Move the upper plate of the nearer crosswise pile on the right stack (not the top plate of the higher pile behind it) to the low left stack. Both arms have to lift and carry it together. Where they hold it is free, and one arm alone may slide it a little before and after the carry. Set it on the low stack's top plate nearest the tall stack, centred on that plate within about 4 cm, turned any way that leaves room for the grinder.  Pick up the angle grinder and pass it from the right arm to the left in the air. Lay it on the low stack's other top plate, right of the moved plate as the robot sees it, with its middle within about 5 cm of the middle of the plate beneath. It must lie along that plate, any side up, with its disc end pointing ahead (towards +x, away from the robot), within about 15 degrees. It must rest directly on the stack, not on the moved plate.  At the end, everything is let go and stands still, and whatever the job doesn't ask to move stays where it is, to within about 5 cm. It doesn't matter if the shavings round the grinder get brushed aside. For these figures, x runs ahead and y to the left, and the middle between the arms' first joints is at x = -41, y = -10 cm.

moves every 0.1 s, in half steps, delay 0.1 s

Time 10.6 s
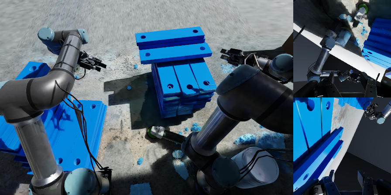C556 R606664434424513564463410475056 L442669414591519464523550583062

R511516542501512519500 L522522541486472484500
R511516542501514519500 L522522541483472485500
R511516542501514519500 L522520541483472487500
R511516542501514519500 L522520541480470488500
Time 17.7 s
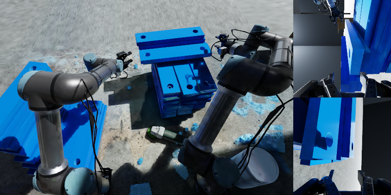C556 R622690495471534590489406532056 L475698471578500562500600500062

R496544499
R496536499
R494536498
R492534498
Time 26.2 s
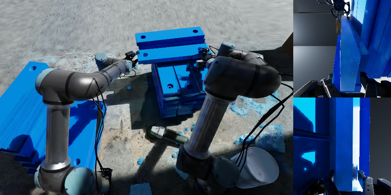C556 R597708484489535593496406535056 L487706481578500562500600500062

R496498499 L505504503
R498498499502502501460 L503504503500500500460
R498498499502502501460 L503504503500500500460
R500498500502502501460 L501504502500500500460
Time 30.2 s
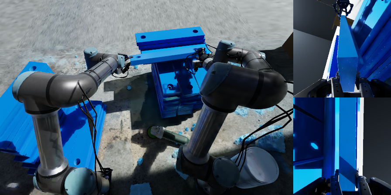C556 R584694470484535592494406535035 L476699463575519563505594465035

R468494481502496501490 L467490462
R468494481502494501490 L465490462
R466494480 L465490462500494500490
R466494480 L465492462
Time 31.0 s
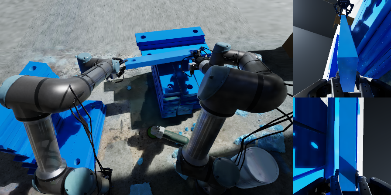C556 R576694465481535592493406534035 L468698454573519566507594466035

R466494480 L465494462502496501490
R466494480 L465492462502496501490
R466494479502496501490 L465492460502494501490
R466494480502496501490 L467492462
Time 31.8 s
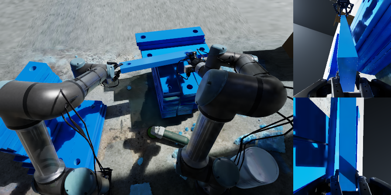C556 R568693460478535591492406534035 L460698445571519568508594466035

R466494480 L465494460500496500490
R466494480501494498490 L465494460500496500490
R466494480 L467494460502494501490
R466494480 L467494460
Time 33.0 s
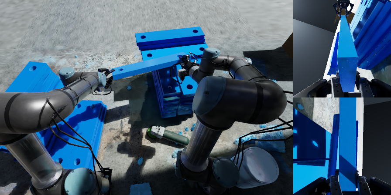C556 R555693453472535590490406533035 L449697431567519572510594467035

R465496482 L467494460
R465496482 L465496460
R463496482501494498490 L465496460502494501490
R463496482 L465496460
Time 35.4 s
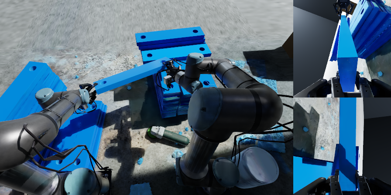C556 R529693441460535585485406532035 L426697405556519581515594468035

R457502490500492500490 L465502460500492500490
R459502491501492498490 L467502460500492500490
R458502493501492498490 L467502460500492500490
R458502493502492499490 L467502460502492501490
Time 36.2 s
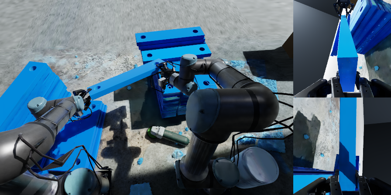C556 R518694438454535582483406530035 L418699396550519585517594470035

R456502494500492500490 L467502462500492500490
R455502496500492500490 L467504462500492500490
R454504496500492500490 L467504460500490500490
R454504496500492500490 L467506460500490500490
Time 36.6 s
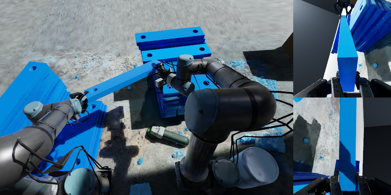C556 R512695437451535580482406530035 L414699391547519586518594470035

R453504498502492501490 L467506460500490500490
R453504498502492501490 L467506460502490501490
R451504497502490501490 L467506460502490501490
R453504498502490499490 L469504461502490501490
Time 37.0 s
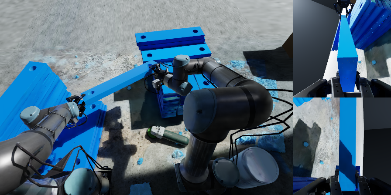C556 R507696437448535578481406530035 L411700387544519588519594471035

R453504498501490498490 L469504463500490500490
R452506500501490498490 L469506463500490500490
R452506500500490500490 L469506463500490500490
R451506499500490500490 L469506463500490500490
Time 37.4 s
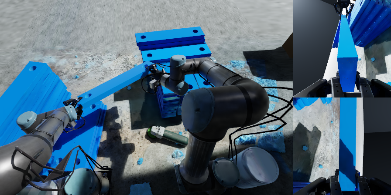C556 R501697436445535576480406528035 L407701383540519590520594472035

R451506499502490501490 L469506463502490501490
R451506499502490501490 L469506463502490501490
R452506500502492501490 L471506463502490501490
R452506500502492501490 L471506463500490500490
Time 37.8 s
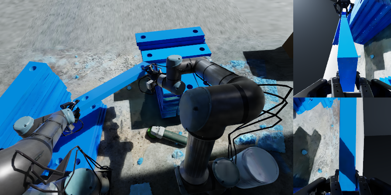C556 R495698435442535574479406528035 L403702378536519591521594473035

R452508500500492500490 L472508466500490500490
R452508502500490500490 L472508466500490500490
R452508502500490500490 L472508466500490500490
R450508501500490500490 L473508464500490500490
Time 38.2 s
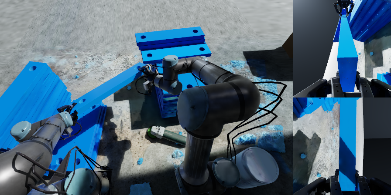C556 R489699435439535571478406527035 L400703374532519593522594473035

R450508501502490501490 L473508464500490500490
R452508500502490501490 L474508464502490501490
R452508500502490501490 L474508466502490501490
R452508500502490499490 L476510467502490501490
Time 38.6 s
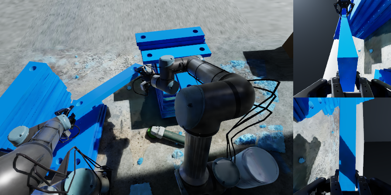C556 R483700435436535569477406526035 L396704370529519594524594474035

R452508500502490499490 L474510466500490500490
R451508499501490498490 L474510466500490500490
R451510499500490500490 L474510464500490500490
R451510499500490500490 L474510464500490500490
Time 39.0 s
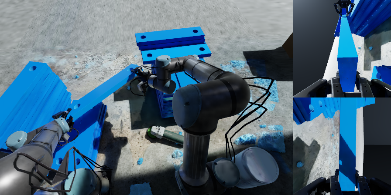C556 R478701434434535566476406525035 L393705367525518595525594475035

R452510500500490500490 L476510467500490500490
R453510498500492500490 L476510467500490500490
R453510498502492501490 L478510467500492500490
R453512498502492501490 L478512465502490501490
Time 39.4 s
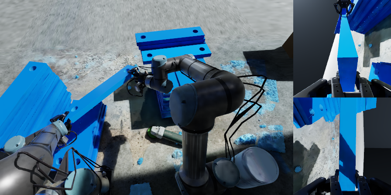C556 R472703434431535563475406524035 L390707363521519596526594476035

R451512497502490501490 L478512465502490501490
R451512497502490501490 L478514465502490501490
R451512497500490500490 L478514465500490500490
R454512496500490500490 L478514467500492500490
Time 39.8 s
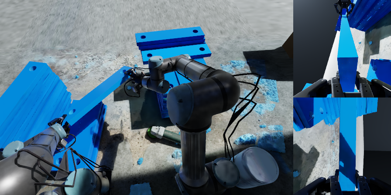C556 R466704433429535561474406523035 L388708359517518597527594478035

R454512496500490500490 L478514467500492500490
R454514496500490500490 L480514468500492500490
R454514496502490501490 L480516466500490500490
R454514496502490501490 L480516466500490500490
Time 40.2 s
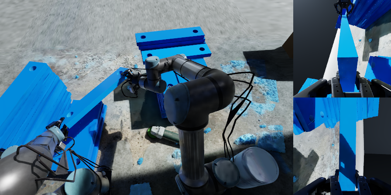C556 R461706432426535558473406522035 L385710355514518597527594479035

R452514495502492501490 L480516466500490500490
R452514495502492501490 L480516466500490500490
R454514496502492501490 L480516468500490500490
R454514494500490500490 L482516468500490500490
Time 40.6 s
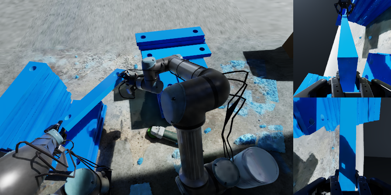C556 R455708431424535555472406521035 L382712351510518598528594480035

R454514494500490500490 L482516468500492500490
R454516494500490500490 L482518466500492500490
R454516494500490500490 L482518466499492502490
R452516493502490501490 L484518467499490502490
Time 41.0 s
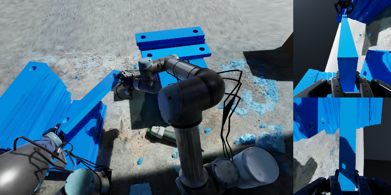C556 R449710430422535552472406520035 L380714348506518598529594481035

R454516494502492501490 L484518467499490502490
R455516492502492501490 L484518469500490500490
R455516492502492501490 L484518469500490500490
R455516492500490500490 L484520469500492500490
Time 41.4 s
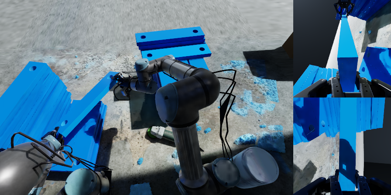C556 R444712429420535549471406519035 L378716344502518598529594482035

R455516492500490500490 L484520467500492500490
R453518491500490500490 L484520467500492500490
R453518489500490500490 L486520467500492500490
R455518490502492501490 L486520467500490500490
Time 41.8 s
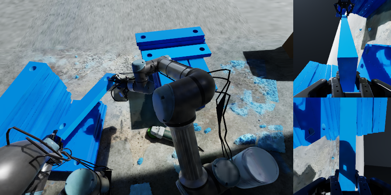C556 R439715428418535546470406518035 L376718340499518598530594483035

R455518490502492501490 L486520467500490500490
R455518490502492501490 L486520467500490500490
R455518490502490501490 L486520467500492500490
R455518490502490501490 L487520470500492500490
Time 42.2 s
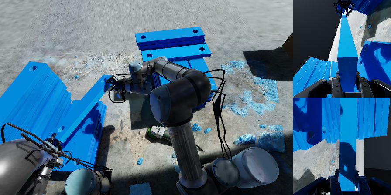C556 R433717427417535543470406517035 L374721337495518598531594484035

R455520490500490500490 L487522470500492500490
R455520490500490500490 L487522470500492500490
R456520488500492500490 L488522468500492500490
R458520489500492500490 L488522468500492500490
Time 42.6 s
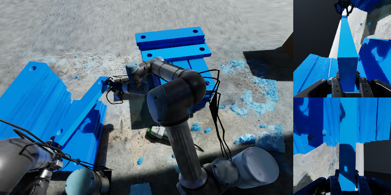C556 R428719425415535540469406515035 L372723333492518598531594485035

R458520489502492501490 L488522468500492500490
R458520489502492501490 L490522468500492500490
R458520489502492501490 L489522470500490500490
R458522489502492501490 L489522470500490500490
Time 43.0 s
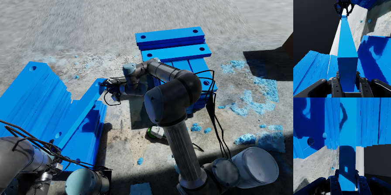C556 R423722424414535537468406514035 L370726329488518598532594486035

R458522489502490501490 L489524470500490500490
R456522486500490500490 L490524468500492500490
R458522487500490500490 L489524470500492500490
R458522487500492500490 L489524470500492500490
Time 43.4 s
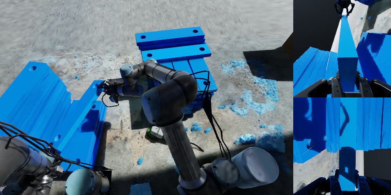C556 R418725422412535534468406513035 L369729326484519597532594487035

R458522487500492500490 L489522470500492500490
R458522487500492500490 L489522470500492500490
R459522485502492501490 L489522470500492500490
R459522485502492501490 L489524470500492500490
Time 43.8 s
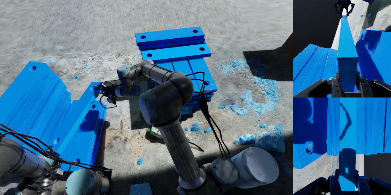C556 R413728420411535531467406512035 L367732323481519596533594488035

R459522485502492501490 L489524470500492500490
R459522485502492501490 L491524473500492500490
R459522485500490500490 L491524473500492500490
R459522485500490500490 L491524473500492500490
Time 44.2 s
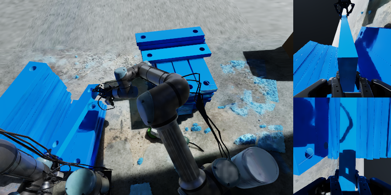C556 R409731418410535528467406511035 L366734319478519596533594489035

R457522484500490500490 L491524473500492500490
R457522484500490500490 L491522471500492500490
R457522484500492500490 L491522471500492500490
R457522484502492501490 L491522471500492500490
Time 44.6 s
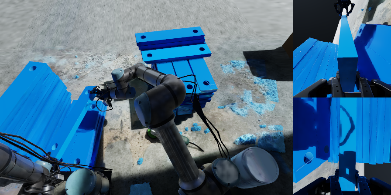C556 R404734416410535525467406510035 L364737316475519595534594491035

R459522485502492501490 L491522473500492500490
R459522485502492501490 L491524473502492501490
R459522485502492501490 L491524473502492501490
R459524483500492500490 L491524473500492500490
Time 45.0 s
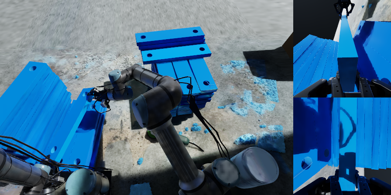C556 R399736414409535522466406508035 L363740313471519594534594492035

R459524483500492500490 L490522475500492500490
R459524483500492500490 L490522475500492500490
R459524483500492500490 L490522475500492500490
R459524483500492500490 L492522475500492500490
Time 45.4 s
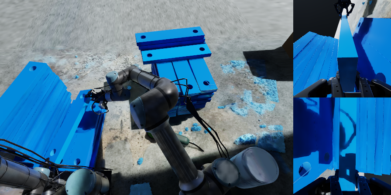C556 R394739412408535519466406507035 L362743309468518593534594493035

R459524483500490500490 L492522475500492500490
R459524483500490500490 L492522475500492500490
R459524483500490500490 L492522475500492500490
R458522480500492500490 L492522475500492500490
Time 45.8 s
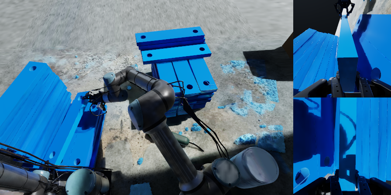C556 R389742411408535516466406506035 L360746307465519592534594494035

R460522481502492501490 L492522475500492500490
R461522483502492501490 L492522475500492500490
R463520484502492501490 L494520478500494500490
R469518485500492500490 L495518480
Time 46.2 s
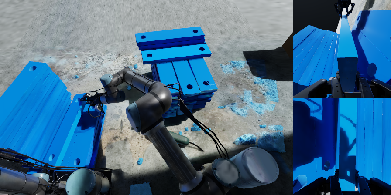C556 R385745409407535513465406505035 L359749304462519591535594495035

R471516486499494502490 L495516482500496500490
R474514489 L496514484500496500490
R476512489499496502490 L495512486
R478510490 L497510487500496500490
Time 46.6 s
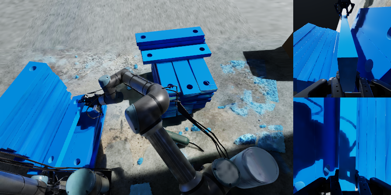C556 R381747407407535510466406504035 L358751301460519590535594496035

R477510492500496500490 L499510489
R479508492 L499508489500496500490
R481508493500496500490 L498508491
R483506493 L500508492
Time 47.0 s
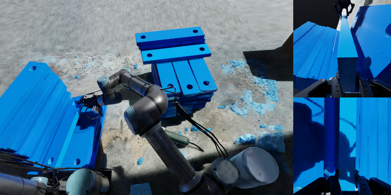C556 R379748406407535509466406504035 L357752300459519589535594496035

R485506494 L500506494500496500490
R488506492502496501490 L500506494
R489504495 L500504494
R489504493 L500504494
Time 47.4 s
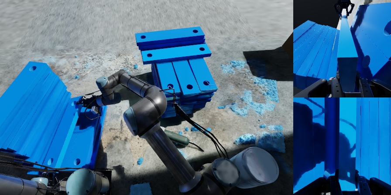C556 R377749405407535508466406504035 L357753299458519589534594497035

R489504493 L500504494
R491504495 L500504494
R491504495 L501504496
R491504495500498500490 L501504496500498500490
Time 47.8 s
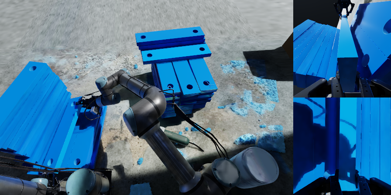C556 R376750405406535507466406503035 L357754298457519588535594497035

R491504495 L501502496
R491504495 L501502496
R491504495 L501502496
R491504495500496500490 L501504496
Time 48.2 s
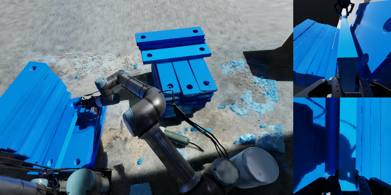C556 R375750404406535507465406503035 L356754298456519588534594497035

R491504495 L501504496
R491504495 L501504496
R493502496 L501502496
R495500497
